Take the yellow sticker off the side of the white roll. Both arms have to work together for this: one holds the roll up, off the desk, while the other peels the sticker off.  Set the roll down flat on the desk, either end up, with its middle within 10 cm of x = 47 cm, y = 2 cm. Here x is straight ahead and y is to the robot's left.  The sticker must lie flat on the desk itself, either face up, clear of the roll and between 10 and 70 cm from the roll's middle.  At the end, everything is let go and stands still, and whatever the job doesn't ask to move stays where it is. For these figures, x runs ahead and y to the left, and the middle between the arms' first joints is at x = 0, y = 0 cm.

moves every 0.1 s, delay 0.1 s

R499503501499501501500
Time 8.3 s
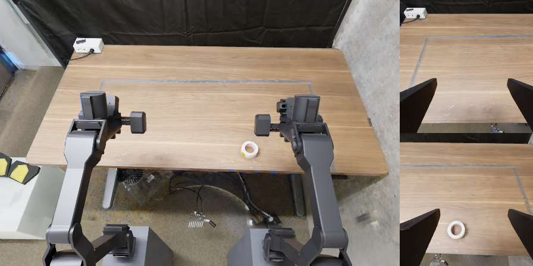C558 R564658367502566575600500498087 L438656371503564577600500495087

R497511504497503503500
R494522507493506505500
R491533509490510507500
R488540509488513508500
R486547508486515507500
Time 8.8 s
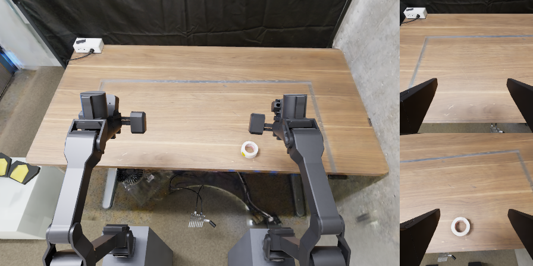C558 R561668370504573568599506487087 L438657371503564577600500495086

R484552506486516506500
R483553503487518505500
R483553500488518503500
R484549497489518500500
R486545494491516498500
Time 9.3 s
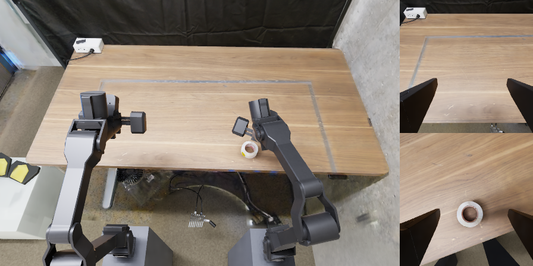C558 R553694371515587547590507457087 L438657371503564577600500495086

R488539493493514497500
R491532493495512497500
R493524494497509498500
R497515496498506499500
R498506499
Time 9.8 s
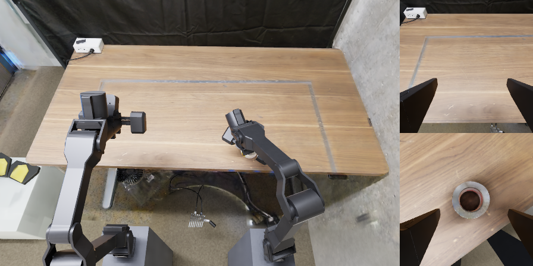C558 R548710368528590534579498439087 L438657371503564577600500495086

R499501500
hold
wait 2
R501505502 L504503500499498496494
R502511505 L508505501498497492494
R503515506 L509507501497496491500
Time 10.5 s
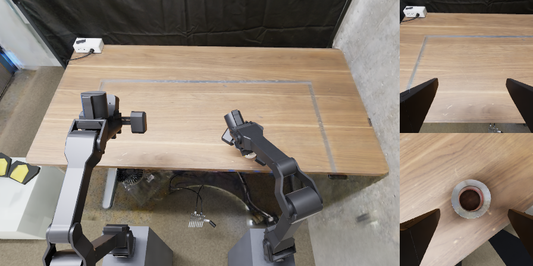C558 R549712368529590533578498438087 L439657371504565576600497497080

R502513505 L508506501498496492505
R503511504 L510506501498495490494
R502510504 L512507501497495488494
R503510504500500500500 L512508501497495488500
R502510504 L512508501497495489496
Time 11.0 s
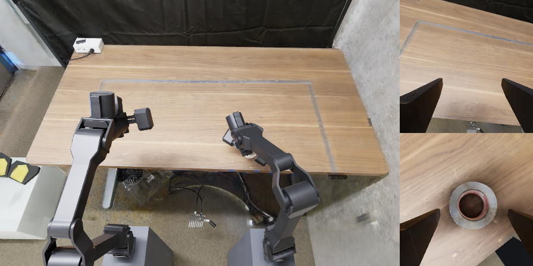C558 R550718370529590533578498438087 L444661371509567573598480506074

R503510503 L512508501497494488494
R503510503 L512507502497495488500
R503509503 L512508502497495488496
R503509503 L512508502497495488494
R503509503 L512508501497495489500
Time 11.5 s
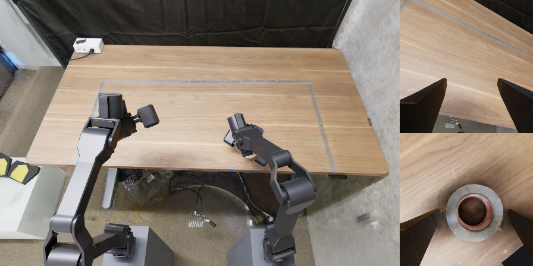C558 R551722372529590533578498438087 L450665372515569571591462517062

R501506502500499499474 L512508501497495488496
R500503501500500500474 L512508502497494488493
R500501500500500500488 L512507502497495488500
R501500500500500500460 L513508502497495488496
R500500500500500500460 L512508502496495488493
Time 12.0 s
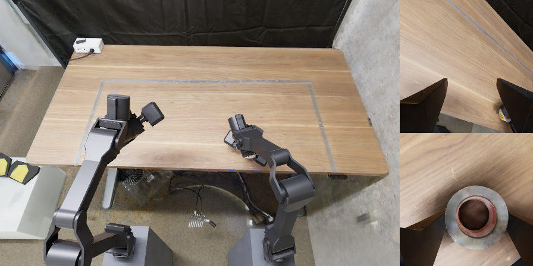C558 R552724373529590533579498438063 L456669372522569568580446528057

R500501499500500500460 L512508502496495488500
R500500500500500500460 L512507502497495488496
R500500500500500500460 L513508502497494488494
L512507502497494489500
L512508501497495489496
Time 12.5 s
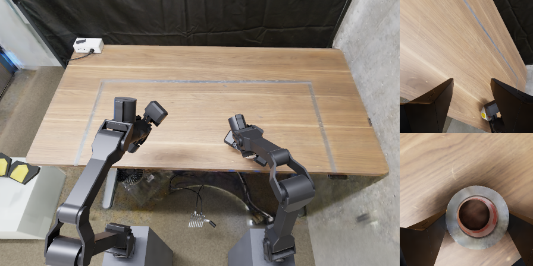C558 R552724373529590534579498438063 L462673373529568567564434540048

L512508502497495488493
L512508502497495488500
R497496501501499504490 L510507502497495489496
R493491503502499507490 L509506502498496490493
R491487504503499509490 L509506502498496491500
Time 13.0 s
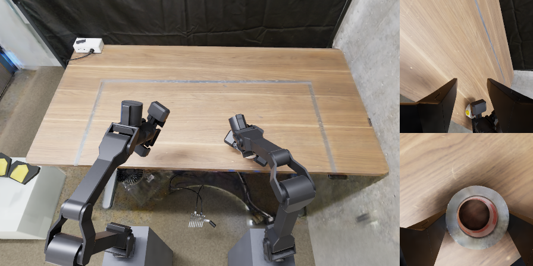C558 R551723373526590534579501438063 L468677374536566566547426548036

R491486505503499509490 L509505502498496491500
R490488505503499508490 L508505502497496492494
R489489506503499508490 L508504502498497492494
R488489506503499508490 L508505502498496492500
R488490506503499508490 L508505501498496492500
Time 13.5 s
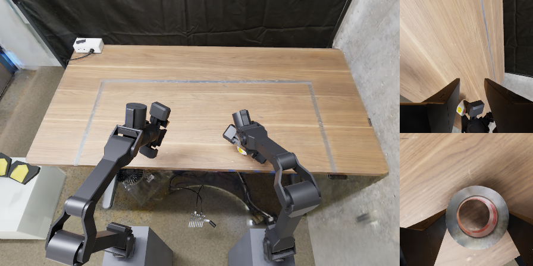C558 R547718375512592538579514440063 L472679375541563566532422554030

R491492505502499506490 L506504501498497494500
R489493506502499505490 L505503501499498495500
R488493507502499505490 L505503502499498495500
R486494507502499506490 L506504501498498494500
R486494507502499506490 L506503501498497494500
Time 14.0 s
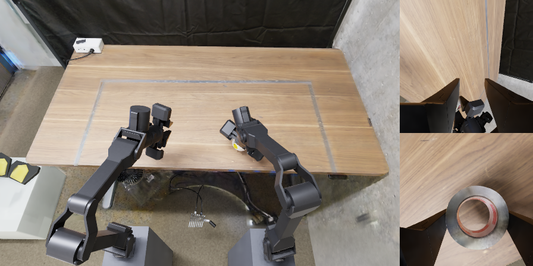C558 R541715378503591541578524442063 L475681375543561567521421558031

R486494507502500505490 L506503501499497495500
R486494507502500505490 L505504501499498495500
R488495506502499505490 L504502502499498495500
R489495506502499505490 L505503502499498495500
R487494507502500505490 L505503502499498495500
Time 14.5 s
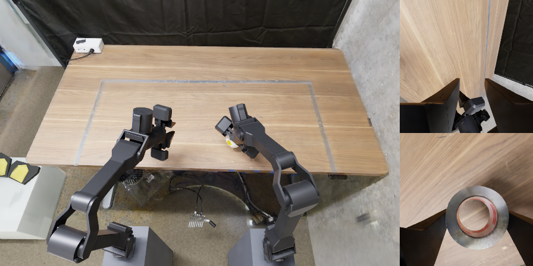C558 R535713381494590544576532443063 L477683376546558567512421561031

R486494507502500505490 L505504501499498495500
R486494507502499505490 L505503501498497495500
R486494507502499505490 L505504501498497495500
R486494507502499505490 L505503502498497494500
R488494506502500505490 L504503502499498495500
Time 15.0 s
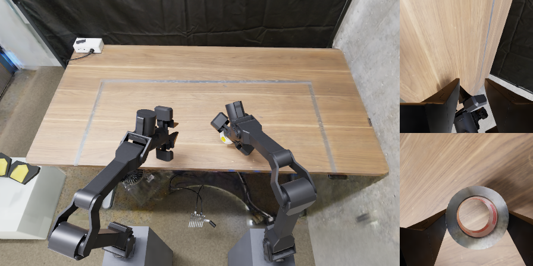C558 R528711384487588546573540445063 L480685376548556567502422563031

R489495506502500505490 L504503501499498495500
R487495507502499505490 L505503501499498495500
R486494507502499505490 L506503502499498495500
R485494506502499505490 L506503502499498495500
R486494507502499505490 L505504502498498495500
